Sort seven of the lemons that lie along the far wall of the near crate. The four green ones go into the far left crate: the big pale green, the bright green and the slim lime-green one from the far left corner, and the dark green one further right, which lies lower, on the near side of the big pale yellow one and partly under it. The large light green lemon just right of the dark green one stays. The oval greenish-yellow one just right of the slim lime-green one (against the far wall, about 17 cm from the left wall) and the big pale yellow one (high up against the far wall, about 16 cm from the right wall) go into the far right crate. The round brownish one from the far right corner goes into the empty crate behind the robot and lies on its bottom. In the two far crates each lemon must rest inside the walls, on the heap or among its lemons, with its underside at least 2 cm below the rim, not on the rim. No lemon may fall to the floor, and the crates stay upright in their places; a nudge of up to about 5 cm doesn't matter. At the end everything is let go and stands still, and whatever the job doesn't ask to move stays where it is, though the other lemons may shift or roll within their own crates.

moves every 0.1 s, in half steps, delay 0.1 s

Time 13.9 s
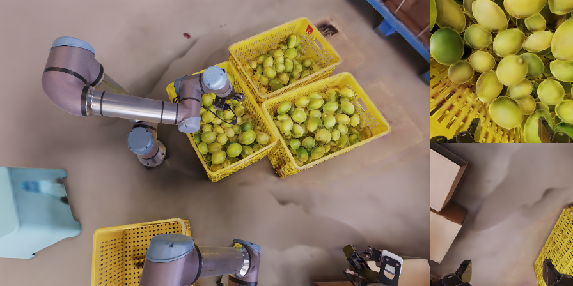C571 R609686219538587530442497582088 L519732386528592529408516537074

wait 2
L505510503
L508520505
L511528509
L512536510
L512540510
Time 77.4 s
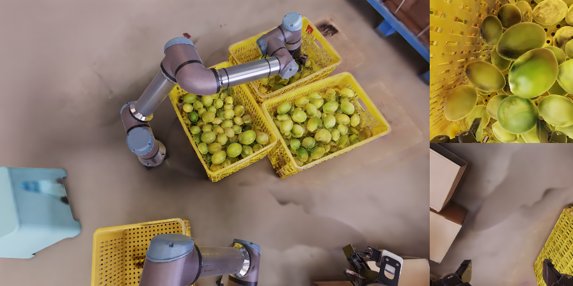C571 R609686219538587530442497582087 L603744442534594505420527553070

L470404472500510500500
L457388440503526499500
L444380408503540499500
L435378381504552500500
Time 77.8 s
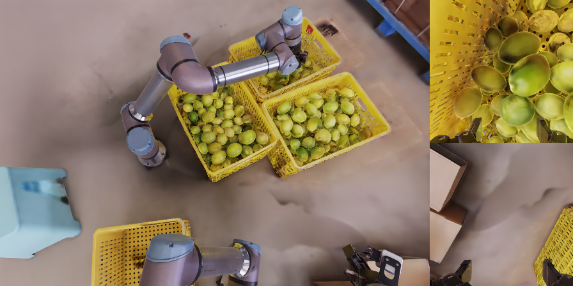C571 R609686219538587530442497582087 L600735439534594504422526557070

L447408400504542500500
L444406394504546500500
L441404387503548502495
L434396376503554502495
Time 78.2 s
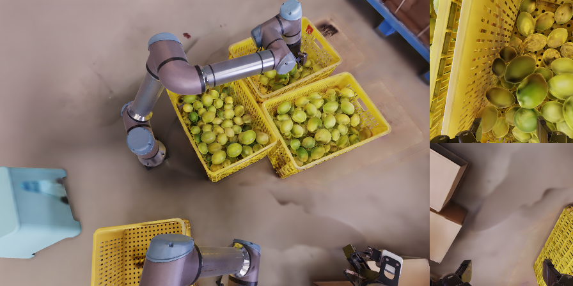C571 R609686219538587530442497582087 L593723427534594499435525572070

L448416399503544502494
L449420404503542502490
L451424408504540500500
L464442430503530499500
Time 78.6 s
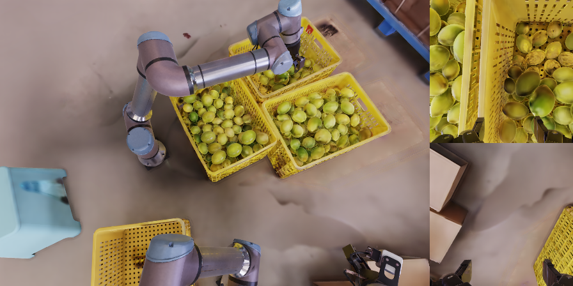C571 R609686219538587530442497582087 L586711413533594493451523584064

L474458451503522499500
L483476470500512500500
L491486485500506500500
L494492491
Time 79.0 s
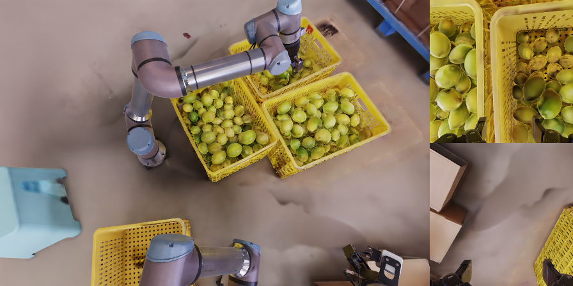C571 R609686219538587530442497582087 L583707407532594491459523588060

L496494495
L498496496
hold
hold
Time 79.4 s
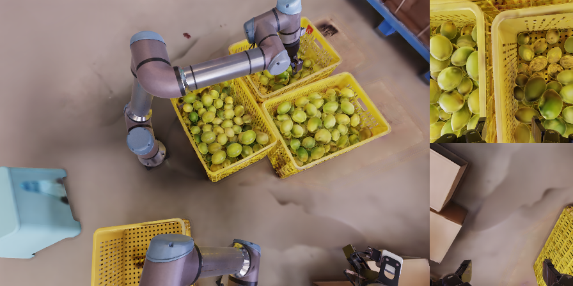C571 R609686219538587530442497582087 L583706407532594490460523589060

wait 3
L497502489500502500500
L492506452502508501500
L480510400502516501500
L462516342503526502500
L440526292503536502500
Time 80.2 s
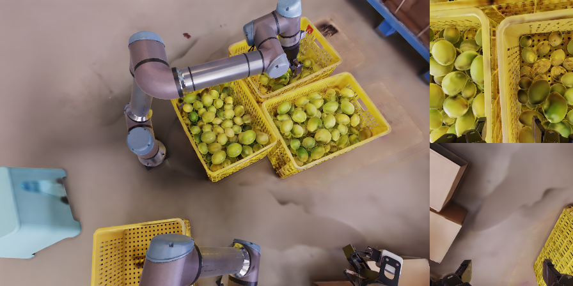C571 R609686219538587530442497582087 L582706401531594490462522590060

L412536256503544502500
L422532305504536500500
L403540297504538500500
L385550300504540500500
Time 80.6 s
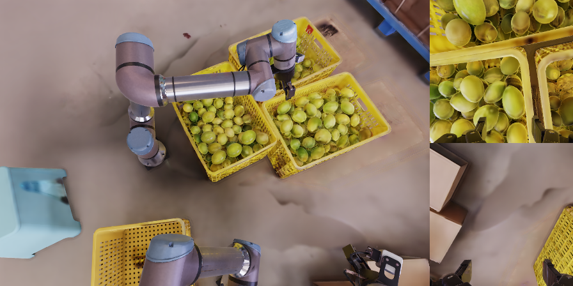C571 R609686219538587530442497582087 L573710375529595486476521595060

L368560297504542500500
L358566309504542500500
L368564339504538500500
L395552382502530501500
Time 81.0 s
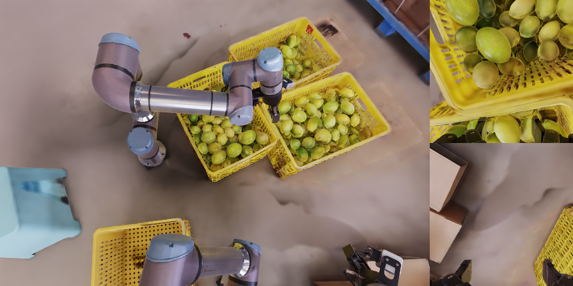C571 R609686219538587530442497582087 L557717348525595483494519598060

L429536425502520501500
L458522457500512500500
L478510479500506500500
L490504489
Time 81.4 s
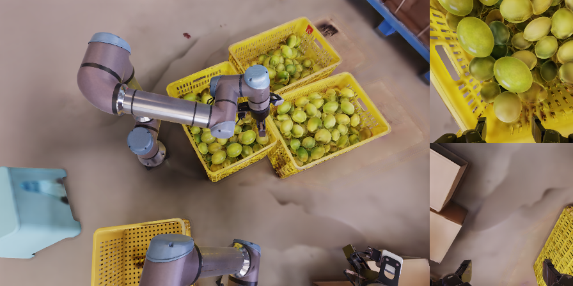C571 R609686219538587530442497582087 L548721340524595481502519598060

L496502495
hold
hold
hold
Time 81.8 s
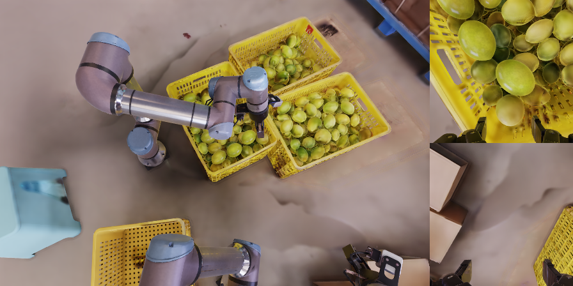C571 R609686219538587530442497582087 L548721339524595481503519598060

hold
L502510501500500500505
L503522499500500500505
L503534499500500500505
L503542499500500500505
L504546498
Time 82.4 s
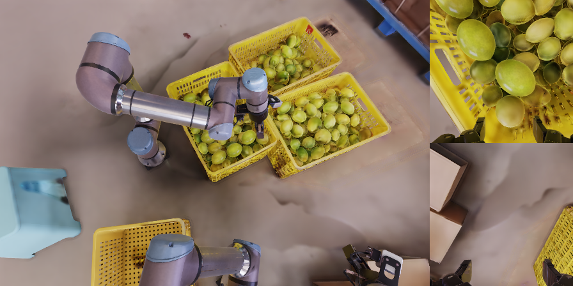C571 R609686219538587530442497582087 L548723339524595481503519598064

L504548498
L504550498
L505550496
L507550497
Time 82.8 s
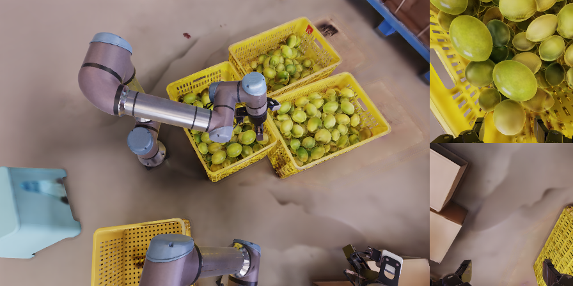C571 R609686219538587530442497582087 L548729339524595481503519598065

L508548495
L509546494
L509542494
L509538494
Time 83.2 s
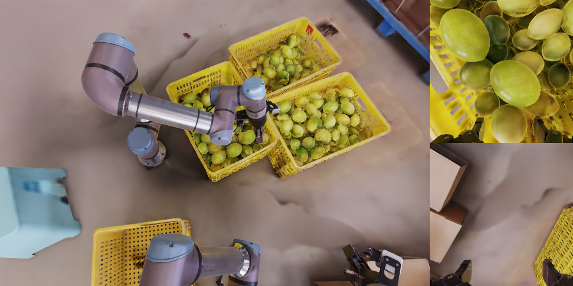C571 R609686219538587530442497582087 L549734338524595481503519598065

L508534495
L508532495
L507528497
L504522498502500501487
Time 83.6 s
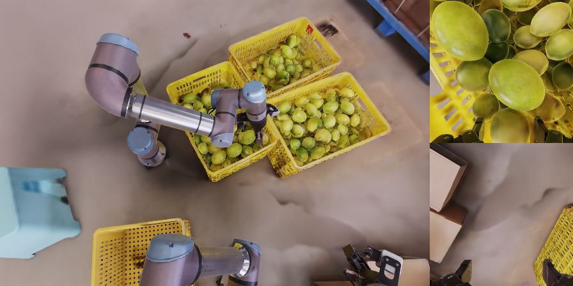C571 R609686219538587530442497582087 L550738337524595481503519598065

L503516499502500501487
L503512499502500501460
L502508501502500501460
L502506501502500501460
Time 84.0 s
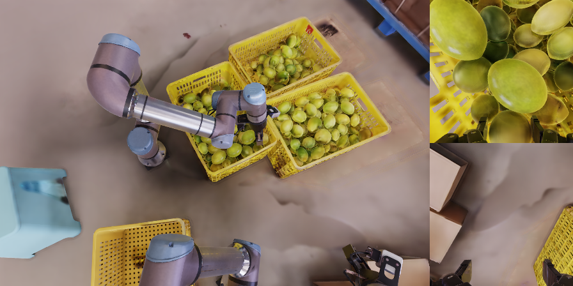C571 R609686219538587530442497582087 L550740337524595481504518598054

L500504500500500500460
L497492498500500500460
L494480498500500500460
L492464497500500500460
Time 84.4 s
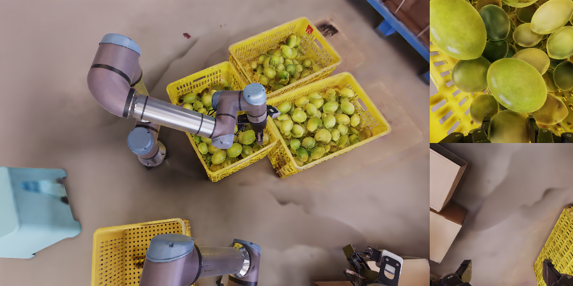C571 R609686219538587530442497582087 L551740337524595482504518598049

L490450496
L487428499
L482412503500498500490
L454398525501492503490
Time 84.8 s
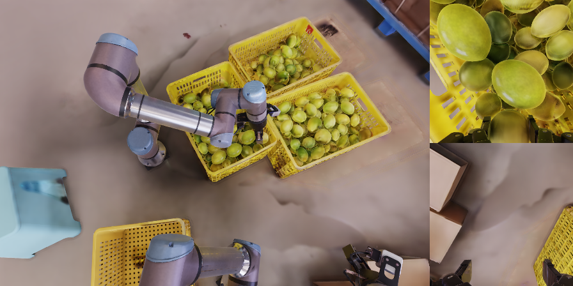C571 R609686219538587530442497582087 L549735337524595482504518598049

L426390546503486507490
L400388569504482509490
L383388585504478509490
L405414568502482508490
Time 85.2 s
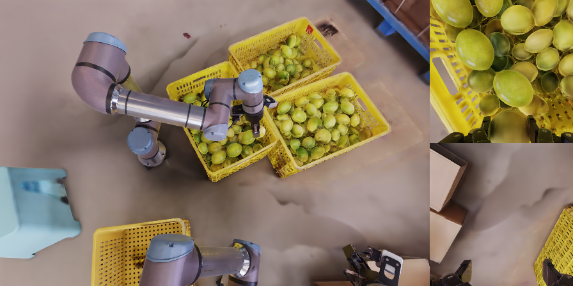C571 R609686219538587530442497582087 L542723341522596483499517598049

L400414572502480508490
L395412576504480509490
L384404583504478509490
L374396591505476510490
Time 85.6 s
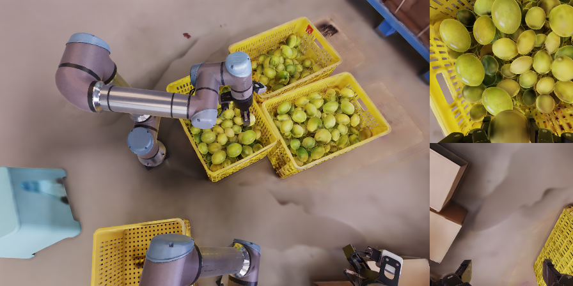C571 R609686219538587530442497582087 L528711351519597487489516598049

L401418570505482508490
L398416573505482508490
L394412575504480509490
L383404585504478509490
